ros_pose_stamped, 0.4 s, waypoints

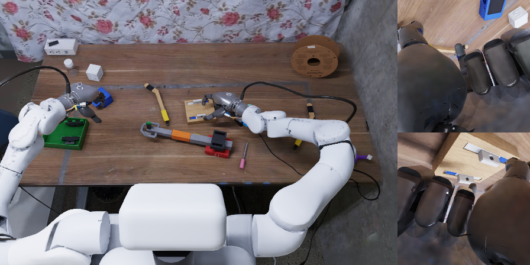R 609 -62 68, 0 50 -86, -100 -7 -4, 56, tips -60 -130 237, -58 -198 237, -23 -145 131, -4 -146 130, 13 -153 123. L 495 328 228, 1 0 -100, 100 3 1, 57, tips -67 140 220, -67 207 219, -29 158 121, -10 158 117, 5 162 110. Camera -166 -42 1252, 50 1 -87, 1 -100 0
right_pose: {position: {x: 0.6093, y: -0.0623, z: 0.0682}, orientation: {x: -0.709, y: 0.656, z: 0.178, w: 0.191}}
right_gripper: {position: 0.0556}
right_thumb: {thumb_x: -0.0599, thumb_y: -0.1303, thumb_z: 0.2368}
right_index: {index_x: -0.0583, index_y: -0.1983, index_z: 0.2372}
right_middle: {middle_x: -0.0235, middle_y: -0.1450, middle_z: 0.1314}
right_ring: {ring_x: -0.0035, ring_y: -0.1460, ring_z: 0.1301}
right_little: {little_x: 0.0129, little_y: -0.1531, little_z: 0.1232}
left_pose: {position: {x: 0.4953, y: 0.3283, z: 0.2280}, orientation: {x: 0.698, y: 0.716, z: 0.002, w: 0.002}}
left_gripper: {position: 0.0574}
left_thumb: {thumb_x: -0.0667, thumb_y: 0.1396, thumb_z: 0.2198}
left_index: {index_x: -0.0669, index_y: 0.2071, index_z: 0.2187}
left_middle: {middle_x: -0.0286, middle_y: 0.1579, middle_z: 0.1210}
left_ring: {ring_x: -0.0103, ring_y: 0.1582, ring_z: 0.1172}
left_little: {little_x: 0.0046, little_y: 0.1623, little_z: 0.1101}

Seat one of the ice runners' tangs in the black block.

right_pose: {position: {x: 0.6089, y: -0.0487, z: 0.0506}, orientation: {x: -0.708, y: 0.656, z: 0.181, w: 0.190}}
right_gripper: {position: 0.0378}
right_thumb: {thumb_x: -0.0558, thumb_y: -0.1392, thumb_z: 0.2358}
right_index: {index_x: -0.0544, index_y: -0.1890, index_z: 0.2363}
right_little: {little_x: 0.0129, little_y: -0.1532, little_z: 0.1231}
left_gripper: {position: 0.0598}
left_thumb: {thumb_x: -0.0666, thumb_y: 0.1398, thumb_z: 0.2197}
left_index: {index_x: -0.0667, index_y: 0.2068, index_z: 0.2187}
